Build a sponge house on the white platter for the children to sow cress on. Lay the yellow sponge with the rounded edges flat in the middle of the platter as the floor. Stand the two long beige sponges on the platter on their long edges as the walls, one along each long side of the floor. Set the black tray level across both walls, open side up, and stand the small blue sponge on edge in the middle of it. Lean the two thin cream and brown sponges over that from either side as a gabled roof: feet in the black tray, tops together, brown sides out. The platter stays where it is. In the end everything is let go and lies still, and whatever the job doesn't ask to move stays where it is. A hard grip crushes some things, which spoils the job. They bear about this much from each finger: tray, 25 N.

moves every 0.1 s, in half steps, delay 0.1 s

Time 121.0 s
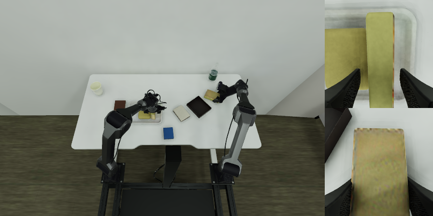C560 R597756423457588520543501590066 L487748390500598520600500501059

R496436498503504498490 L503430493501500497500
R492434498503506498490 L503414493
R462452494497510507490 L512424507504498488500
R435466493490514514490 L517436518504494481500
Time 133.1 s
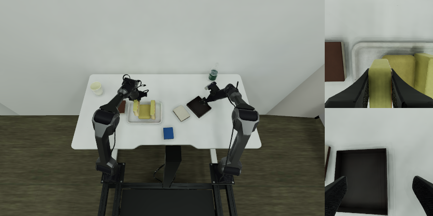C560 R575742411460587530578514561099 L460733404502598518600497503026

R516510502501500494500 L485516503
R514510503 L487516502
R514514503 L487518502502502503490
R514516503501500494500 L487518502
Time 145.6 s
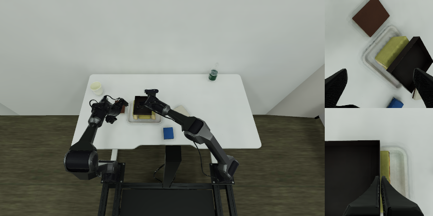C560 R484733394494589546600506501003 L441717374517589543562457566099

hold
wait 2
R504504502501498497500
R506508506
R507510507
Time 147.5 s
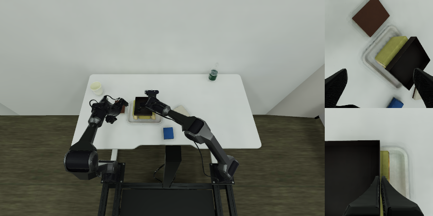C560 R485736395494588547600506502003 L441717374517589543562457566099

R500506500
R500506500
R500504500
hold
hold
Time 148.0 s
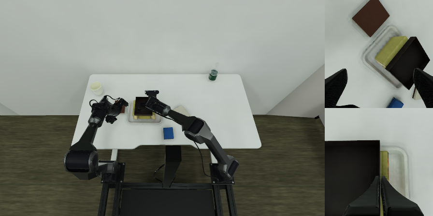C560 R485737395494588547600506502003 L441717374517589543562457566099

hold
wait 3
R500500500500500500540
R500500500500500500540
R500500500500500500540
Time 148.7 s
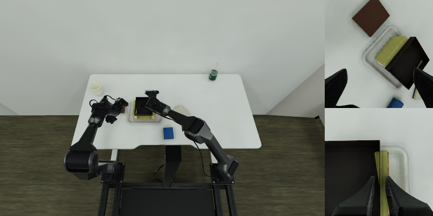C560 R485737395494588547600506502026 L441717374517589543562457566099

R500500500502500499540
R500500500500500500540
R500500500500500500534
R499500498500500500518
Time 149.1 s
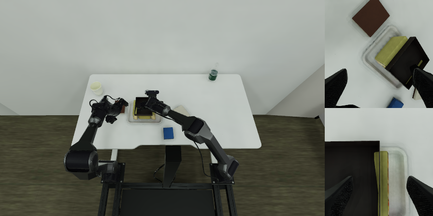C560 R485737395494588547600506502087 L441717374517589543562457566099

R499500498500500500506
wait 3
R499482491 L508506497496498493500
R497464485 L516512495491496487500
R502442477 L531518489483492475500
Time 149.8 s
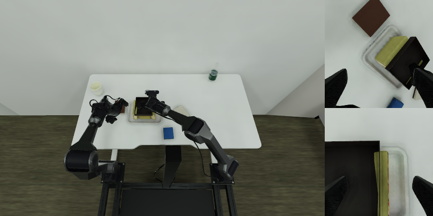C560 R486737395495588547600505501099 L442717374518589542561457566099

R503422472 L542522484480488466500
R511430476498496501500 L553524479476488461500
R518448481497492499500 L559524477475486459500
R543472489492488496500 L571522477474486460500
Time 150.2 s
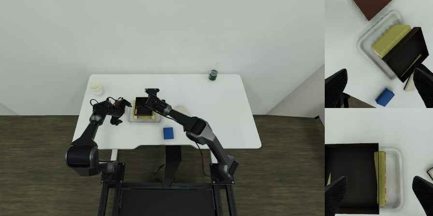C560 R486727392494588548600505502099 L449721372531589534549454574099

R565492490488484493500 L582520475472486461500
R557498496489488495500 L564512481478490471500
R558502500492486498500 L568512479480490473500
R563504497491482501500 L576512476478490474500
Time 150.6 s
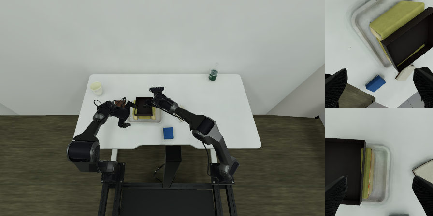C560 R496726391495590543600501508099 L459725369544586526536456583099

R559506495491482501500 L576512476479488476500
R563508497493482500500 L577510478479486476500
R563510494493482500500 L581510480479484476500
R562512492493482500500 L582512479477484477500
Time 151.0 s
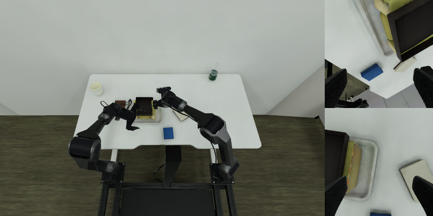C560 R507728391493592538598500517099 L471728365553583519527463589099

R565514493493482500500 L583514476476484478500
R567514492496482501500 L583516474474482479500
R562514492496484501500 L578516477476482482500
R565514490496484501500 L576522476473480484500
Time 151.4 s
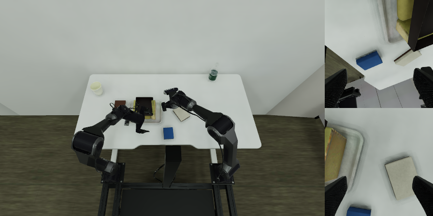C560 R518732390491594533596499527099 L485731361560579513516472595099

R570516490496482501500 L576528476470480484500
R561514491496484501500 L564524477474482486500
R561516491496486501500 L561530476472480487500
R560516489497486502500 L558532479473480489500
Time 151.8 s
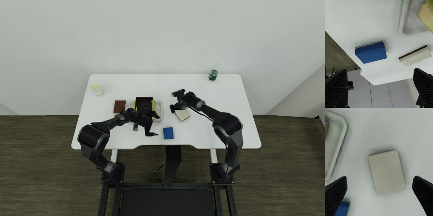C560 R530735389490595529594499535099 L496736357564576508506485599099

R557514489497486502500 L552532480475480490500
R536508493499490503500 L536518488483486492500
R526504492499492503500 L524516493488490493500
R526504492499494503500 L518516495492492496500
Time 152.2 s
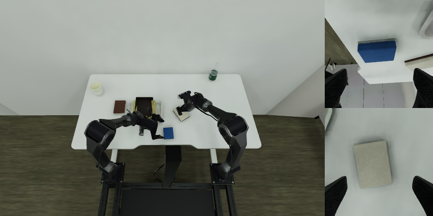C560 R539738388489596526591499541099 L503742354566575505497496600099

R526504492499494503500 L517518496493494497500
R524502493 L515516497496496498500
R517502493501496502500 L512512497
R514500493 L512508497498498497500
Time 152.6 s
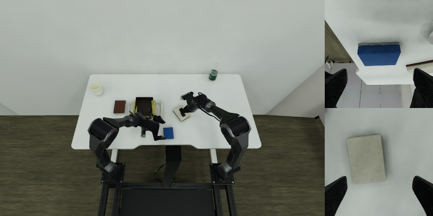C560 R544740387489596525590499544099 L505745354566575505494499600099

R514500493499496503500 L511508498
R516500495 L511508498495498496500
R514500496501496504500 L509508496
R508498497 L509504496
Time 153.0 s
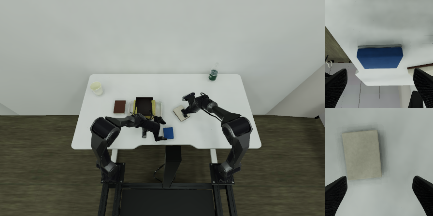C560 R547740386488596524589499546099 L507747353566575504493500600099

R502496496 L508498497
R498494497 L506496498
R498494497 L504496499
R499496498 L504496499
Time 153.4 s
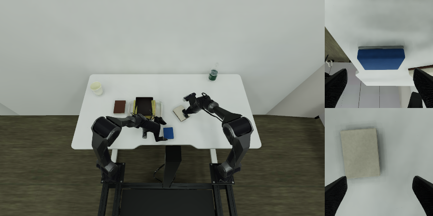C560 R548741386488596524588499547099 L507748353567575504493501600099

R499496498 L504496499
R499496498 L503496498
L502498499
hold
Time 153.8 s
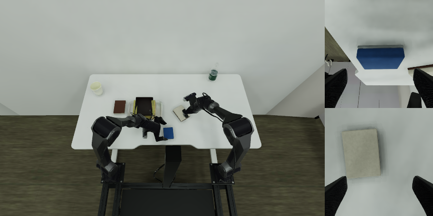C560 R547740385487596525588500547099 L507748353567574504492501600099

hold
hold
L504504499
L506510501499498498500
